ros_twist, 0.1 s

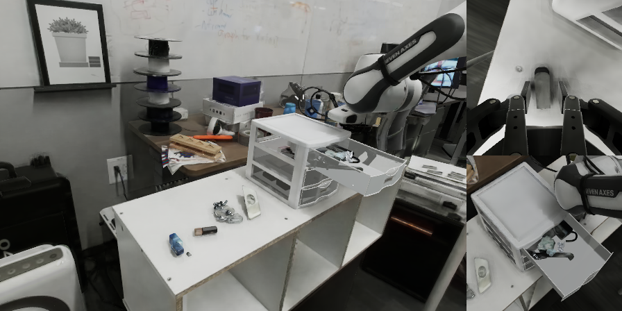R 655 -248 14, 0 0 -100, 90 45 0, 36. Camera 272 515 393, 70 -59 -40, -61 -79 7

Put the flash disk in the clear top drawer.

twist: {linear: {x: 0.000, y: 0.000, z: 0.000}, angular: {x: 0.00, y: 0.00, z: 0.00}}
gripper: {position: 0.033}
